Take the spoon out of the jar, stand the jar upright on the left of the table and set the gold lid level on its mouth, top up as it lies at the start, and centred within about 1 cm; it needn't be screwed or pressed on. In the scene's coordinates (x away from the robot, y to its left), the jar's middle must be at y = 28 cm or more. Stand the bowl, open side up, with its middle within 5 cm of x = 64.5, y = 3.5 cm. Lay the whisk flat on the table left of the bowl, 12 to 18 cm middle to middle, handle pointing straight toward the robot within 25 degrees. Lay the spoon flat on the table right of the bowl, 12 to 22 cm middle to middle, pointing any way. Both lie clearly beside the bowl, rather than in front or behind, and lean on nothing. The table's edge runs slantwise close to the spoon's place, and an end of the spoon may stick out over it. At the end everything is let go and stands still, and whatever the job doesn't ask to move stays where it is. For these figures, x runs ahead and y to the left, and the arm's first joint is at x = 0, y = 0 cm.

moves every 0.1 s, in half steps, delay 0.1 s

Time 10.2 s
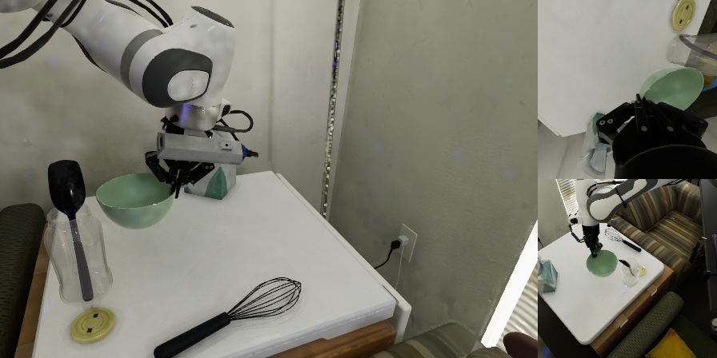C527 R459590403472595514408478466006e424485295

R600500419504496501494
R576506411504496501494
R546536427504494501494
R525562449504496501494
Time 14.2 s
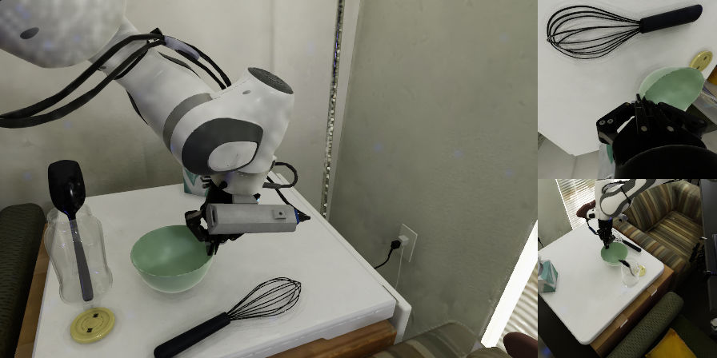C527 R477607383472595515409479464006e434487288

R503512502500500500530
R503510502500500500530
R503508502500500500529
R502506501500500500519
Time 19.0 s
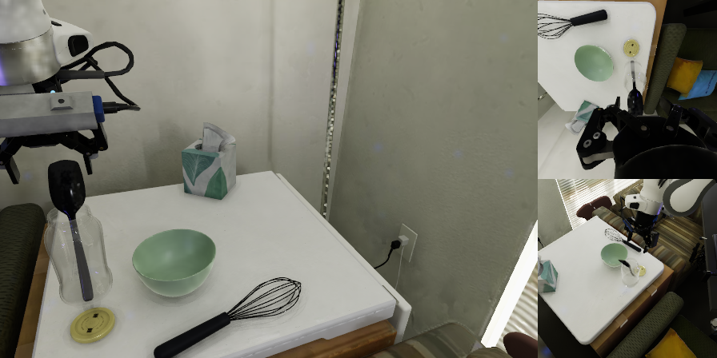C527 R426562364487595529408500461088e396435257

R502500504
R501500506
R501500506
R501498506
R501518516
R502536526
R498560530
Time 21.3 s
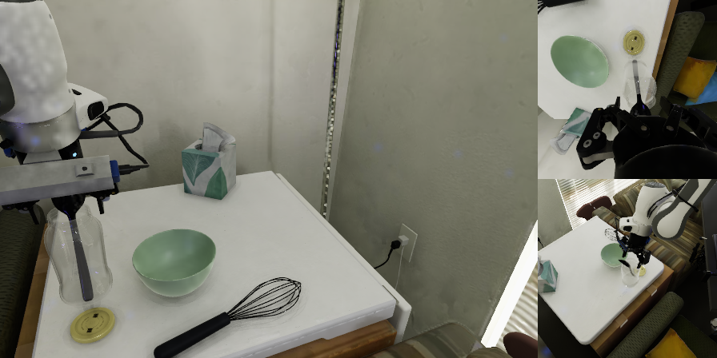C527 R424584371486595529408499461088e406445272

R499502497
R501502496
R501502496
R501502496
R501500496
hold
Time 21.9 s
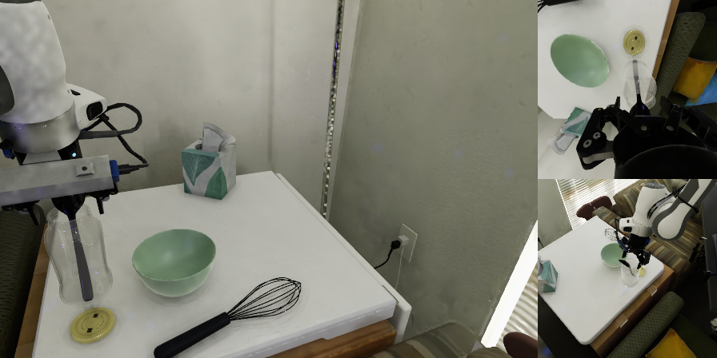C527 R424584371487595529408499460088e406445272

hold
hold
hold
hold
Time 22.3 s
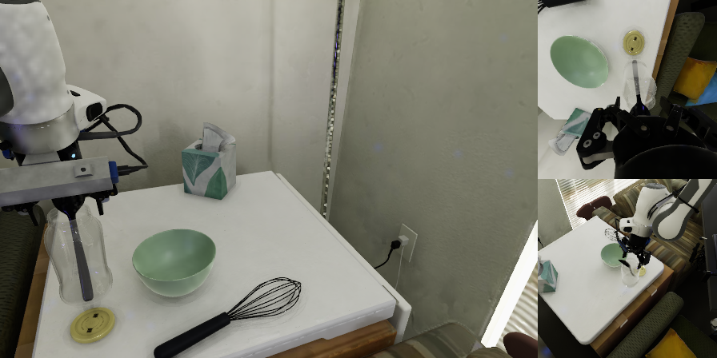C527 R423584370487595529408499461088e406445273

hold
R501498498500500500460
R501498498500500500460
R501498498500500500460
R500498500500500500460
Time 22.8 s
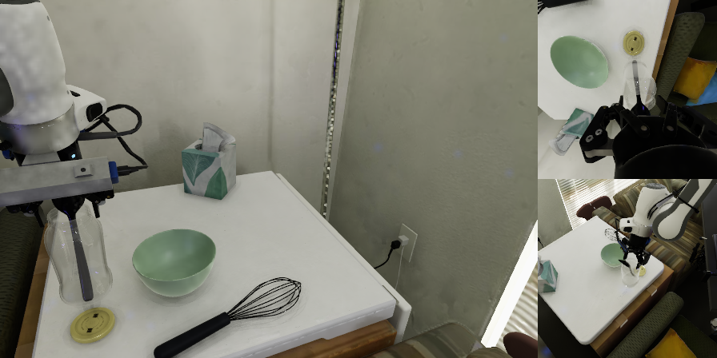C527 R424584370487595529408499461070e406445273

R500498500500500500460
R499492497500500500460
R499492497500500500460
R499492497500500500460
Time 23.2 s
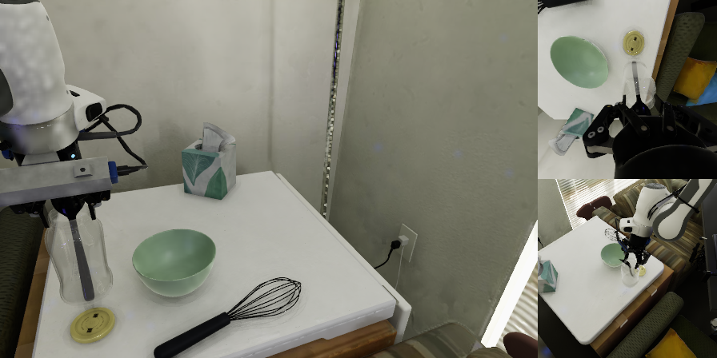C527 R423584370487595529408499461063e406445272

R499492497
R499492497
R499492497
R498492499
R497468498
R493444495
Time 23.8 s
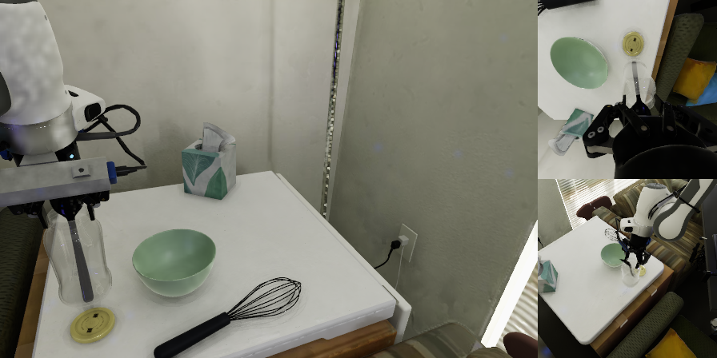C527 R423584370487595529408499461063e405445272

R481426524500492500490
R469418552499486502490
R455436590499478502490
R451456624498474503490
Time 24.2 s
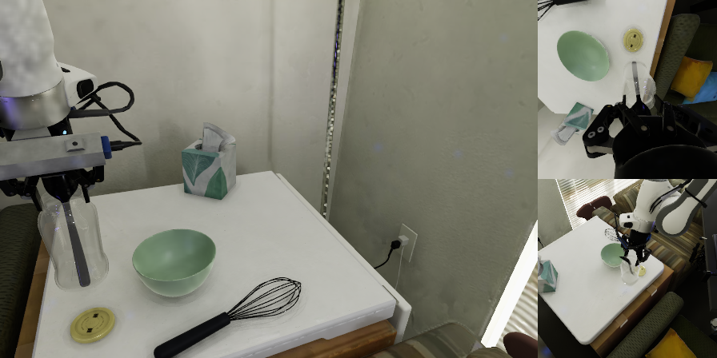C527 R421575372487595529410501457063e402442269

R449480644498472503490
R451498658498472503490
R454512665498472506490
R457520667498472506490
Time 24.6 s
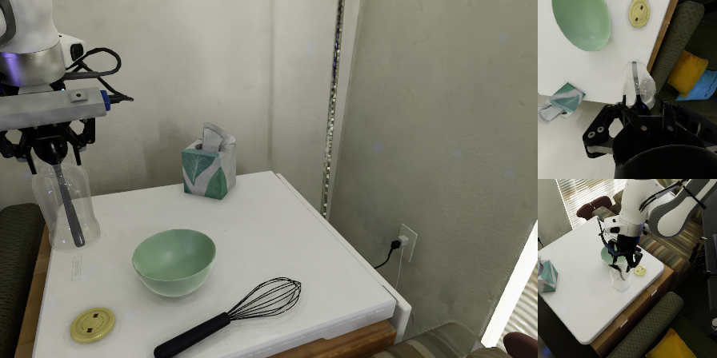C527 R412568389485595526417502445063e401445274

R459530671498472506490
R463536674499472504490
R472556649499478504490
R483574622499484504490
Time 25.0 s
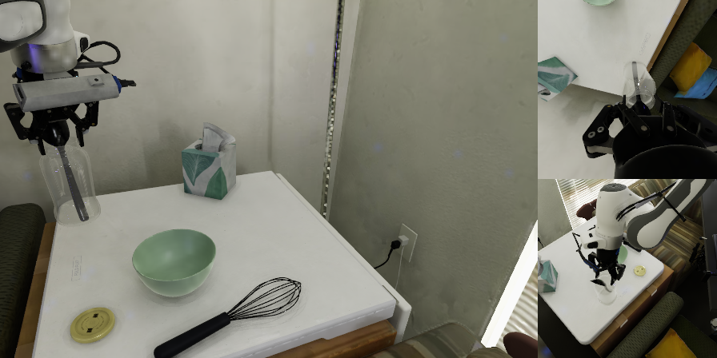C527 R404569409481595524425501434063e402457287

R495578577498490503490
R505572542498494503490
R508550523498496503490
R510528517
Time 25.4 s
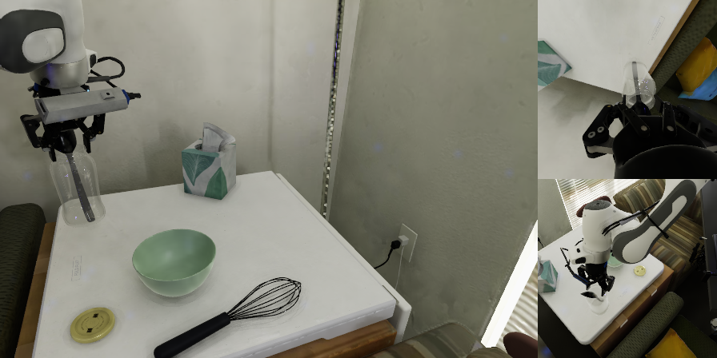C527 R401578418479595522428500431063e403468295

R507514517
R507508517
R505508513
R503508509
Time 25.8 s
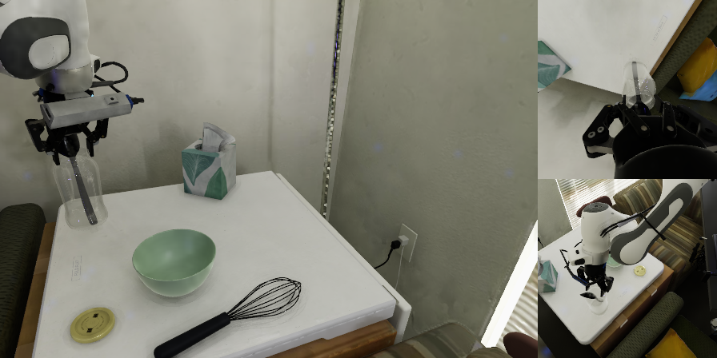C527 R402580419479595522428500431063e403470297

R501508506
R499504502
hold
R498496499
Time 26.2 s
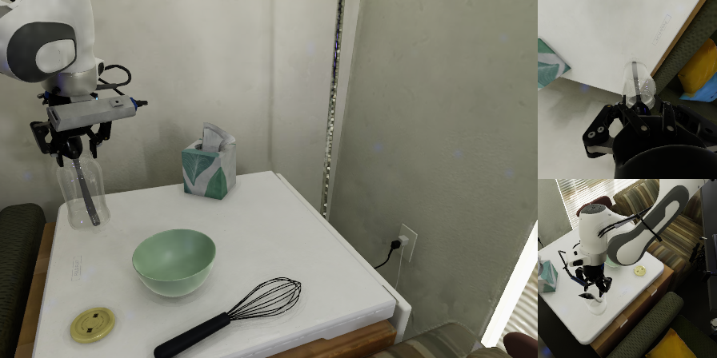C527 R403581420478595522429500430063e404472298

R497496498
R497496498
R497496498
R497498498
R497498498
R497498498
R497498498
R497498498
R498498496
R498498496
R499498497
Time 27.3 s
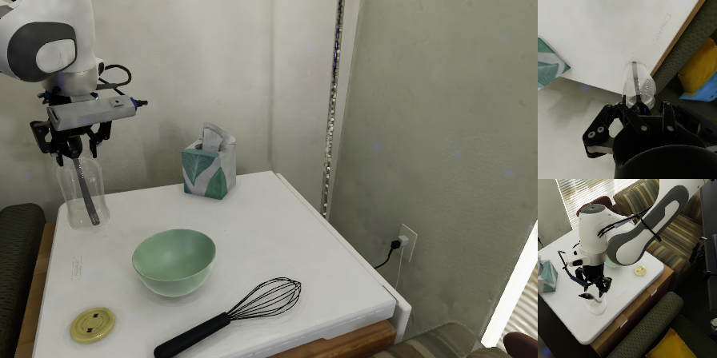C527 R402581420478595522429499430063e404472298

R499498497
R501498496
R501498496
R501498496
R500502500
R501506503
R501510503
R501514503
R501516503
R501520503
R501518503500500500525
R502518504500500500525
R501516506500500500525
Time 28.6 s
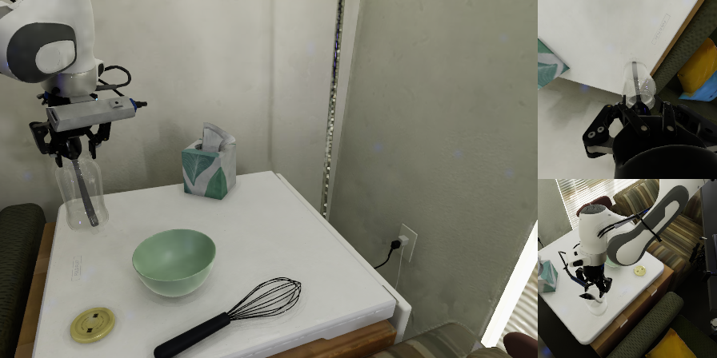C527 R402581420477595521429499430066e404472298

R503516507501500498518
R503516507501500498509
R503516507
R503516507
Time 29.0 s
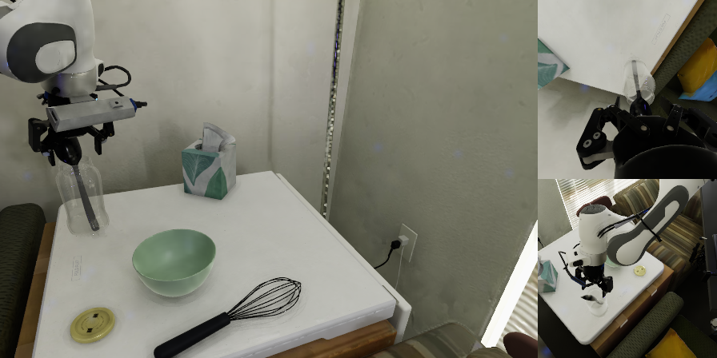C527 R402581420477595521429499430088e404472298

R503516507
R503514507
R503512507
R504506508
R504502508
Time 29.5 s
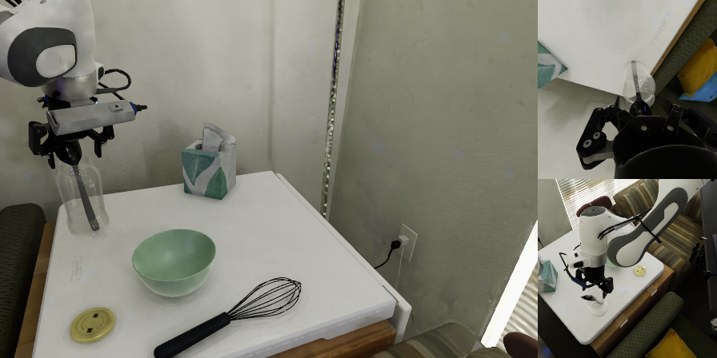C527 R402583420477595521429499430088e404473298

R509476494
R513452477
R525428461498504499500
R535410446497508501500
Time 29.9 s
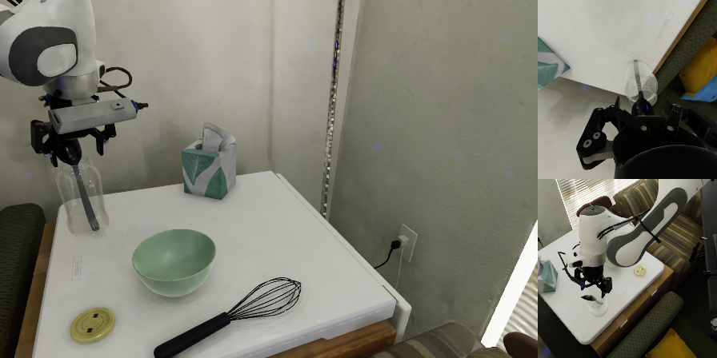C527 R403581421478595523428500430088e404472298

R565422409490528500500
R589442379484548501500
R612474356479566502491
R622496351478578504491
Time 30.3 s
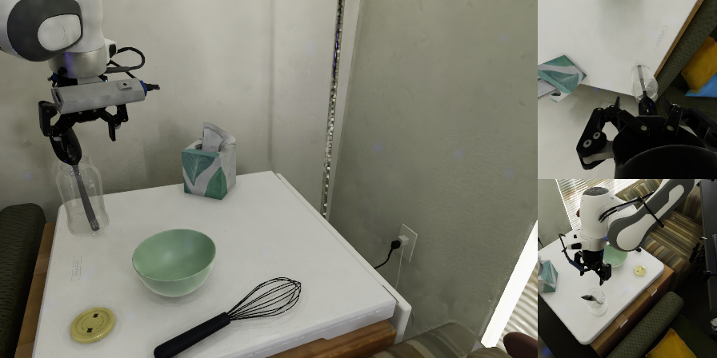C527 R414572416483595524420501440087e405465293

R623514347479586505489
R621524346481588506500
R615532344482590509492
R613534344483590510500
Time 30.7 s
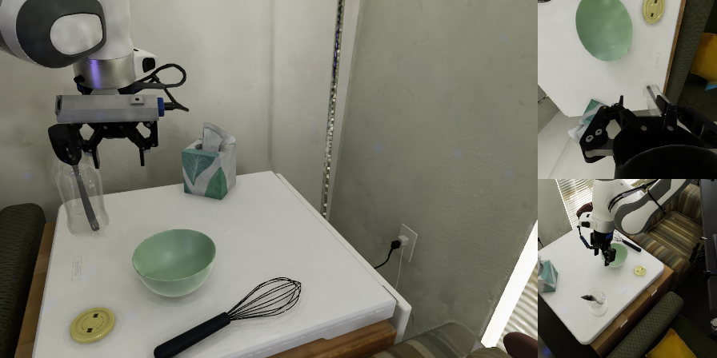C527 R436575398491598520403496477074e406458286

R610536348485592511492
R608538351486592513500
R604542353487592515493
R603544358489592516500
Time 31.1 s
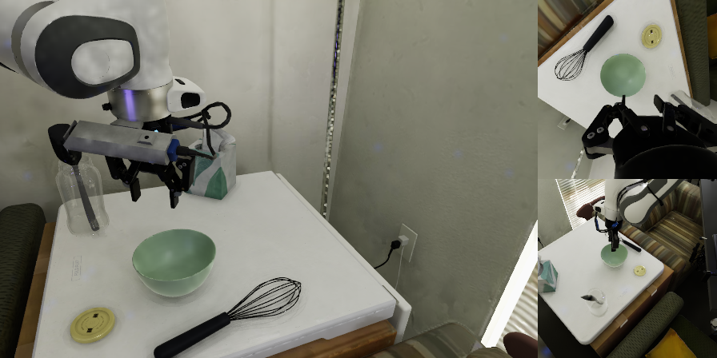C527 R457582379496599515403492521066e410456283

R603550362492590519492
R604558368494590520500
R596574382495586518493
R590584395496580517500
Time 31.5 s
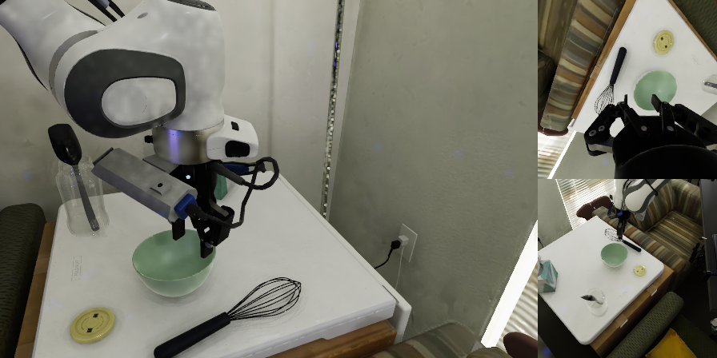C527 R476590359494599513422488561057e416457281

R552582422498560513500
R519574448499542512500
R497548476502526508500
R486524493501516506500
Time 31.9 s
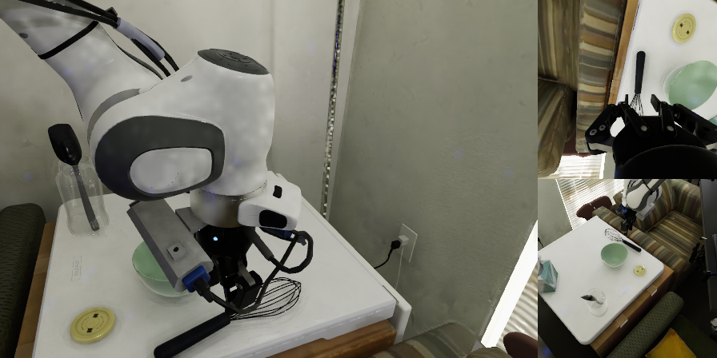C527 R487601346493599512442486580054e422461281

R483506503501512506500
R483498503501510506500
R484498501501508506500
R484498501501508506500
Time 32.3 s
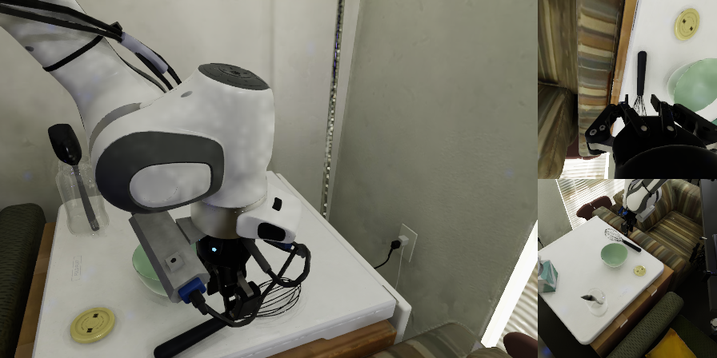C527 R487603346494599512445486582054e423463282

R486498500501506506500
R488498496
R492498494
R494498491
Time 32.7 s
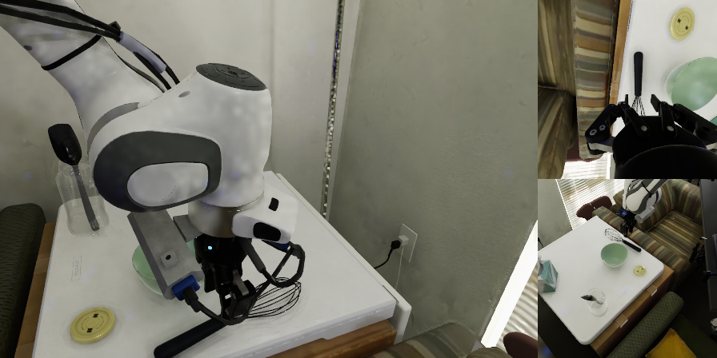C527 R486604347493599513447485584054e423463281

R494498491
R493498493
R493496495
R494494498
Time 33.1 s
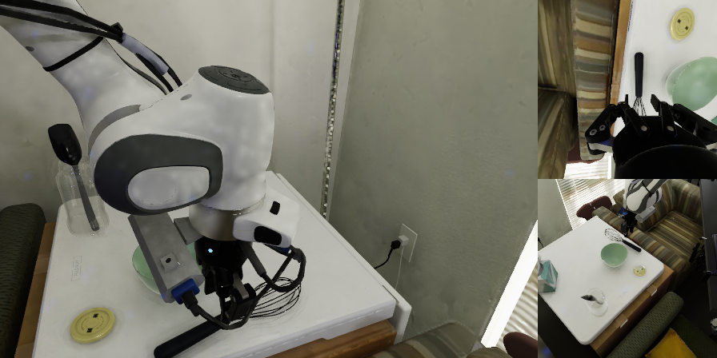C527 R486604346492599513448484584054e424463281

R495494497
R497494498
R498496499
hold
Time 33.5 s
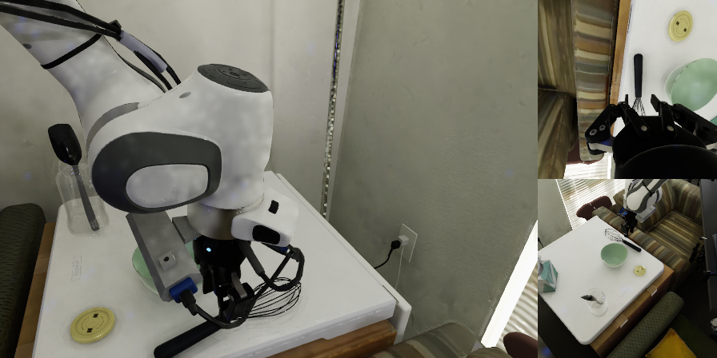C527 R485603346491599513448484584054e423462281

hold
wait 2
R480498486501496498500
R458492473501492498500
R452508479501492498500
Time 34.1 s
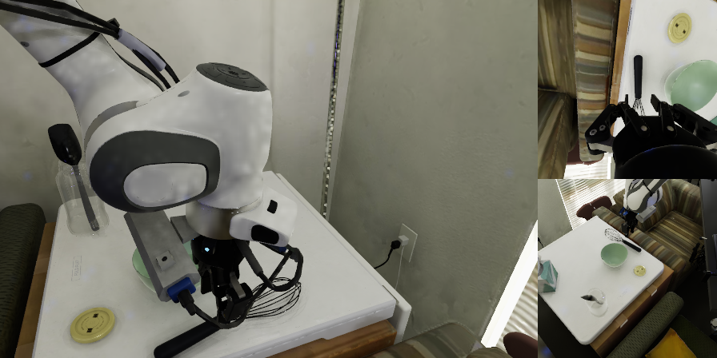C527 R483603345491599513448484584054e423462280

R456524489502492497500
R472558505503494495500
R487590515503496495500
R499596516502498494500
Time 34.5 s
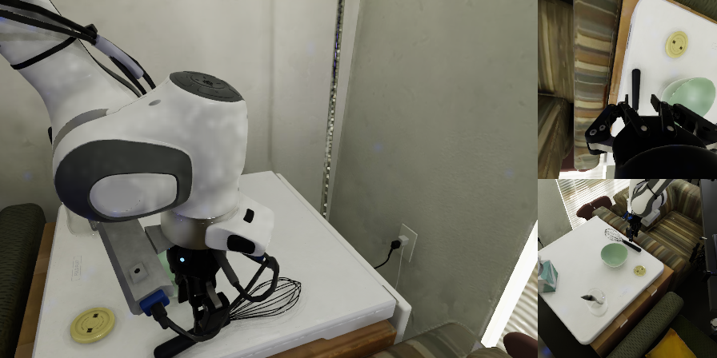C527 R476606343488599512445483582054e422460280

R509592516502500494500
R513576514505500493500
R513560514505500493500
R516542516505500493500
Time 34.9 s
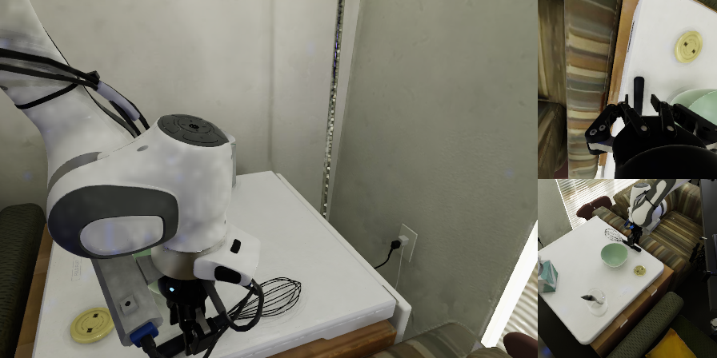C527 R473616342489599511444484582054e424465283

R519528515503500495500
R522518518505500496500
R524516519506500495500
R522516518506500495500
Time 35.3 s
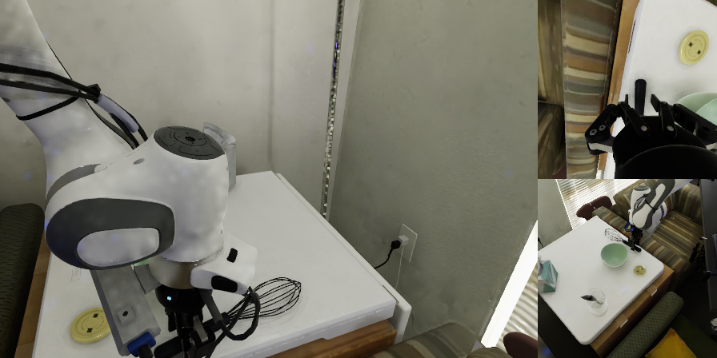C527 R472619342489599511444485582054e424467284

R520516516503500495500
R517516514
R512514511
R507510507
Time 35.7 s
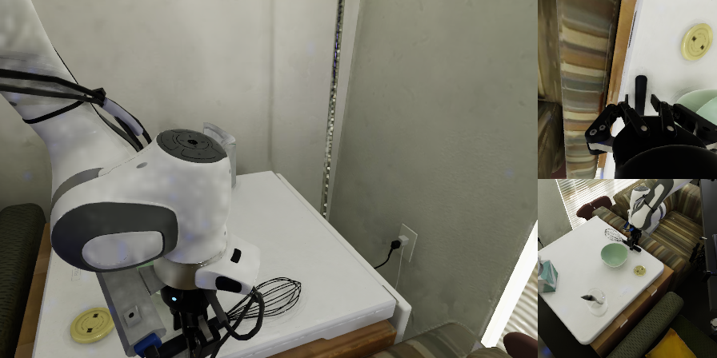C527 R474620343490599513444484581054e425469285

R503504502
hold
R498496499
R498496499
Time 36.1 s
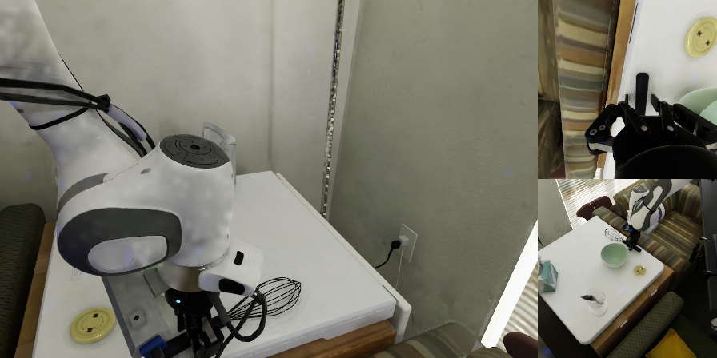C527 R475622344491599513444484581054e426470285

R497496498
R497496498
R497496498
R497496498
R497496498
R497496498
R497496498
R497496498
R497496498
R497496498
R497496498
R497496498
R497498498
R497498498
R495500497
R497500498
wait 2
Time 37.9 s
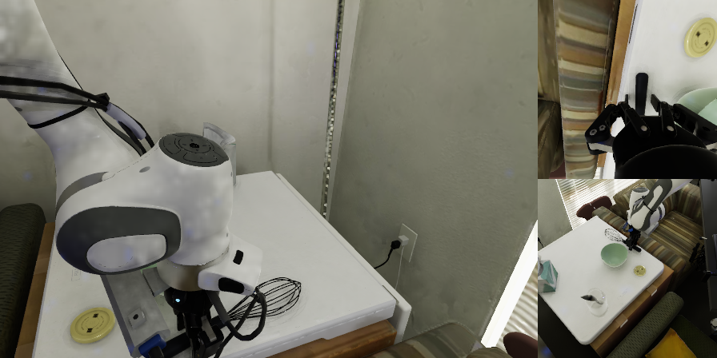C527 R475621344491599513444484581054e426470285

hold
hold
R501500498500500500460
R501500498500500500460
R501500498500500500460
